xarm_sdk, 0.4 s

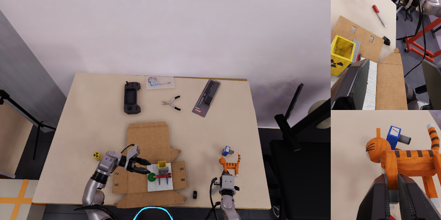R 297 -315 100, 92 -13 -38, -6 -98 19, 11. L 285 50 159, -13 -95 -27, -78 -7 63, 52. Camera 67 -23 1098, 48 1 -87, 5 -100 2
right.set_servo_cartesian([297.0, -315.3, 99.7, 153.3, -65.1, 20.8])
right.set_gripper_position(112)
left.set_servo_cartesian([285.4, 50.1, 159.0, 113.5, -47.0, -25.5])
left.set_gripper_position(545)

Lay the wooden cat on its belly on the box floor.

right.set_servo_cartesian([289.9, -258.9, 112.3, 131.2, -67.8, 53.1])
right.set_gripper_position(0)
left.set_servo_cartesian([284.1, 47.8, 160.2, 113.2, -47.0, -25.9])
left.set_gripper_position(562)
